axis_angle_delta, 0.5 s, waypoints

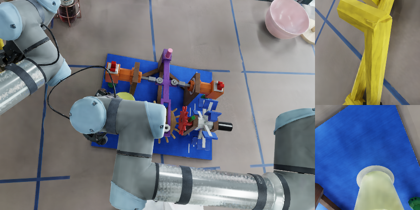R 421 130 87, 38 -33 -86, 64 77 -1, 87. L 578 513 35, -27 55 -79, 52 -62 -60, 16. Camera 152 199 850, 32 -22 -92, -8 -98 20

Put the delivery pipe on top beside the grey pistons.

right position: 5.3 0.4 7.5; rotation: 0.36 -0.76 0.55 10.2; gripper: 8.8
left position: -0.1 0.0 2.9; rotation: -0.81 0.21 -0.54 0.3; gripper: 0.0
